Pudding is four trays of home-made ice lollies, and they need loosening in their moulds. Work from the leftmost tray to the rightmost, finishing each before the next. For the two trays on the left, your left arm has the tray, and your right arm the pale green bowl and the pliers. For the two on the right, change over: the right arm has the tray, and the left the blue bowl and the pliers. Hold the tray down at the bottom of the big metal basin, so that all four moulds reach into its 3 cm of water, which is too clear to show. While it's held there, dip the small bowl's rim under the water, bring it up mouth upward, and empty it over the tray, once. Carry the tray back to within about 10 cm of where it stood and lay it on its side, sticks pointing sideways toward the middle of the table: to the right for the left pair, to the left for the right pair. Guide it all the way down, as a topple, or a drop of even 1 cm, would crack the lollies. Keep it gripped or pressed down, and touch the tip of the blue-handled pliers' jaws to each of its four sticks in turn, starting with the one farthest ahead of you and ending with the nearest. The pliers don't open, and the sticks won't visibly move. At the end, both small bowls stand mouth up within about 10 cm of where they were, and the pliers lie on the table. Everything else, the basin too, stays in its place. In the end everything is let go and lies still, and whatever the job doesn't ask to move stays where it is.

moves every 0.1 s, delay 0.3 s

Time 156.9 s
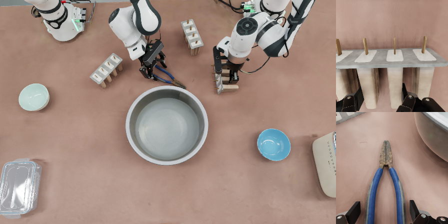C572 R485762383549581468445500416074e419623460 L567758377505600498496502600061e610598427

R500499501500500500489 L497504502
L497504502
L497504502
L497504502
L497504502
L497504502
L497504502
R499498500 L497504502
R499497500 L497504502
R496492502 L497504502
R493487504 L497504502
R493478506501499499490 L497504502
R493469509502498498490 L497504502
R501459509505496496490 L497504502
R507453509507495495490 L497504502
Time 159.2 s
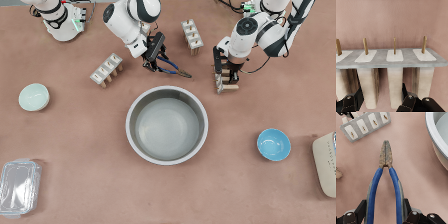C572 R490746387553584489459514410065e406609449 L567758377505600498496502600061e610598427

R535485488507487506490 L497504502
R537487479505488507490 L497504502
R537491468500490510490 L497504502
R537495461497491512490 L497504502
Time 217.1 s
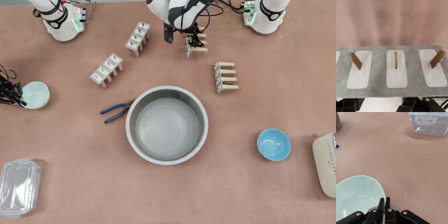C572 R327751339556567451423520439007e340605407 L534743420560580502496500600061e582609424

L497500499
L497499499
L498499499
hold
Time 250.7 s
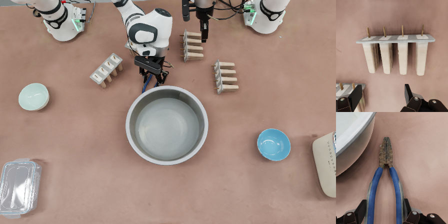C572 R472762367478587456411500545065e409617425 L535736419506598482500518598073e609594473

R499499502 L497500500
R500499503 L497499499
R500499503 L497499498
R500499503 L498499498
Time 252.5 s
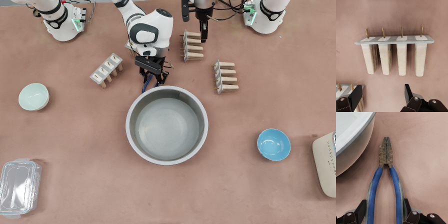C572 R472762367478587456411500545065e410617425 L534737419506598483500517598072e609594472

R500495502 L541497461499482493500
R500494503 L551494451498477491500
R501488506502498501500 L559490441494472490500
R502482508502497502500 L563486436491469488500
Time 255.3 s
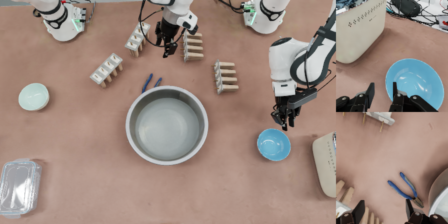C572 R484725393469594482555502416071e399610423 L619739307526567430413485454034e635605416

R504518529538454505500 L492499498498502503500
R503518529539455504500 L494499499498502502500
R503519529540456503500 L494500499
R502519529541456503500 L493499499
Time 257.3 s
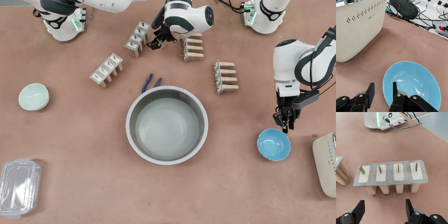C572 R472737416434571525542507591071e411638401 L618740306521566428413479455034e647609415

R505508503507501498500
R504507503505501499500
R503504502
R502501502
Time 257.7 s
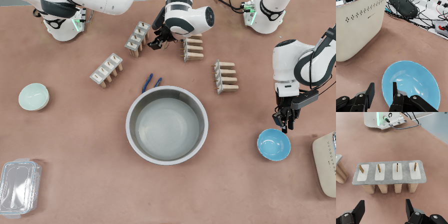C572 R473737416435570528542502591071e411640400 L618740306521566428413479455034e647609415

R501498501
R500496500
R499497500
R498498499
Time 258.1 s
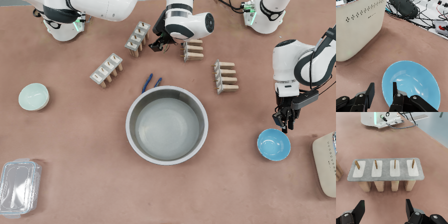C572 R474739417436570532543499590071e411643398 L618740306521566428413479455034e647609415

R498498498
R498499498
R498499498
R499499498
R499499498
R499499498
R499499498
R498500499
hold
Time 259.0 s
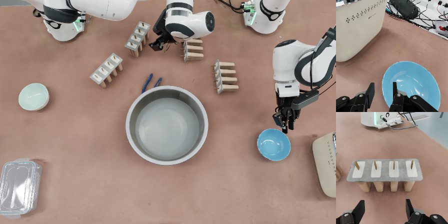C572 R474739417435570531542499591071e412643398 L618740306522566428413479455034e647609415

hold
hold
hold
hold
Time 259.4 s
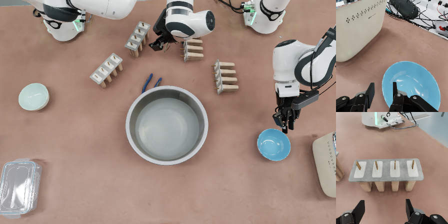C572 R474738417435570530542500591071e412642399 L618740306522566428413479455034e647609415

hold
hold
hold
hold
hold
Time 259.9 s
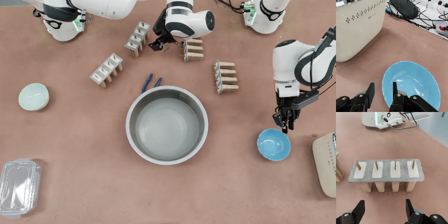C572 R473738417435570530542500591071e411642399 L618740306522566428413479455034e647610415

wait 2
R499502501 L500502499
R497504502 L500505498
R492510504 L501511494
R488515506 L502516490
R482520508e484503483 L504523486
R478524510e482504480 L504528483e524531477
R477525511 L504529482e525533476
R479525514 L503529482
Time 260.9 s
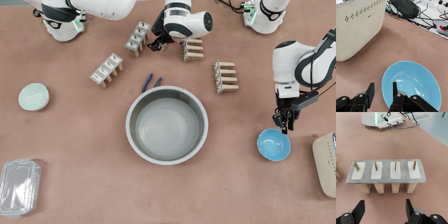C572 R471741418435570530541500591071e410642398 L618741305522566429414479454034e648611413

R482524515 L503526484
R485522515 L503522486
R489519514e487511484 L501515488
R491517513e488512484 L500510490497502498500
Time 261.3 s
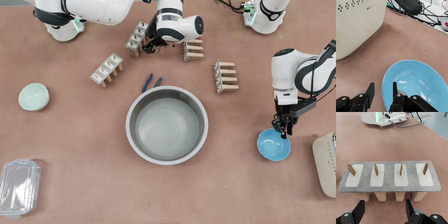C572 R462749420434569530541500591071e406641394 L620749301522568430414479453034e654618408

R494515512 L499505492497502498500
R496515512501502498500 L499502493497502498500e503506496
R499512511501503498500 L500501495497502498500e503505497
R502510510501503498500 L500501495497502499500
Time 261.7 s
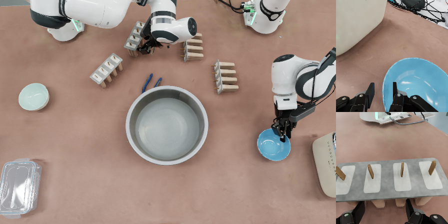C572 R457753422434569528540501591071e404641392 L620753299522568430415479453034e657623406

R505506508501502498500 L500500496497502499500
R507504507 L499500496497502499500
R508503506 L500500497
R509503506
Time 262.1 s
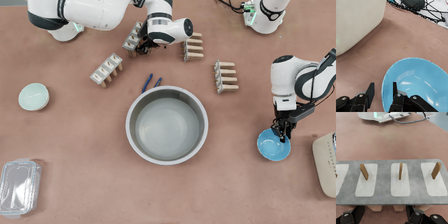C572 R454756423434570529541501591071e402641390 L620753299522568430414480453034e657624405

R509503506501503498500
R508503506501503499500
R506503504
R504503502
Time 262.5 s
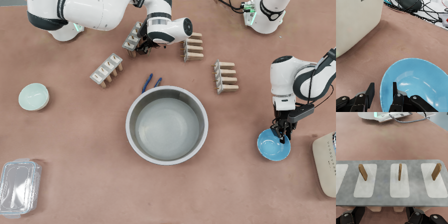C572 R454756423435570528541501591071e402642390 L620753298522566428413480455034e658624405

R504502501
R504500500
R503499500
R501498499
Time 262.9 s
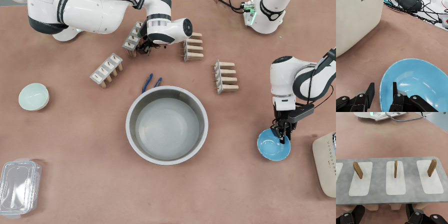C572 R455757425436570530543500590071e401644388 L620753298522566428413479455034e658625404

R500498499
hold
hold
R499499499
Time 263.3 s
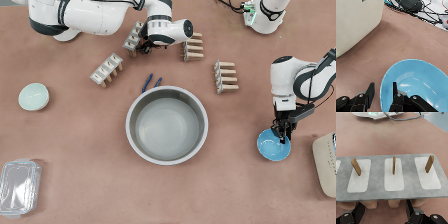C572 R457757425436571531543499590071e401645388 L620753297522566428413479455034e658625405

R498499499
R498499499
R498499498
R498500498
R498500498
R499500498
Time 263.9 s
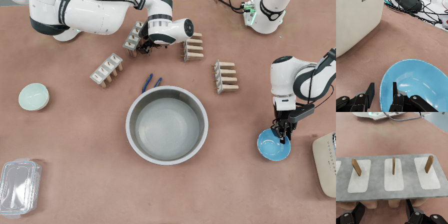C572 R457757425436570531543499590071e402645388 L620753297522566428413479455034e658625405

R499500498
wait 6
R499499499
R498499500
R496499500500498500500
R494499501
R492499501
R490499501500497499500
R490499501500497499500e492499495
R490499500500497499500e491499494
R491499500
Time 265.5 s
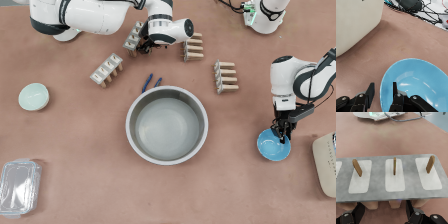C572 R456757425435570530542500591071e402645388 L620753298522566428413479455034e658625405

R493498501
R494498502
R495498502
R495498502
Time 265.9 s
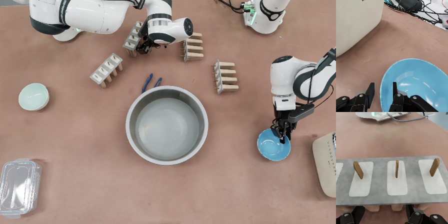C572 R455758425434570528541501591071e402645388 L620753298522566428413479455034e658625405

R495498502
R497499501
hold
R501502502
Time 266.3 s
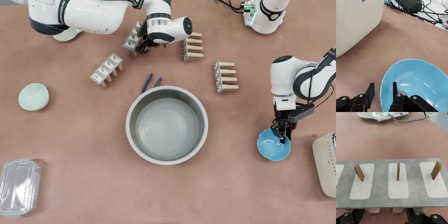C572 R454757425434570528540500592071e401644388 L620753298522566428413479455034e658624405

R502503502
R503503502
R503502501
R503502501
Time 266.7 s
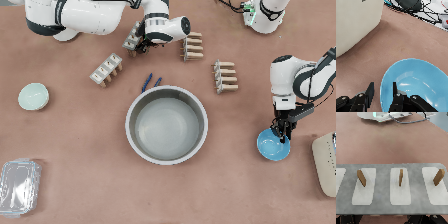C572 R453756425435570528540500592071e399644387 L620753298522566428413479455034e658624405

R503502501
R503502501
R502502501
R502502501
R501501501
R501501501
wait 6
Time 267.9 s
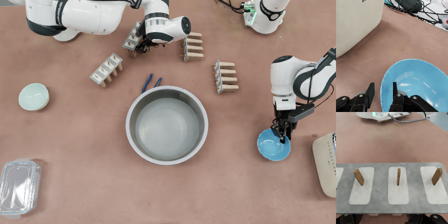C572 R453757425435571529540500592071e399644387 L620753298522566428413479455034e658624405

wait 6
R500500500500500500460
R500500500500500500460
R500500500500500500460
R500500500500500500460
R500500500500500500460
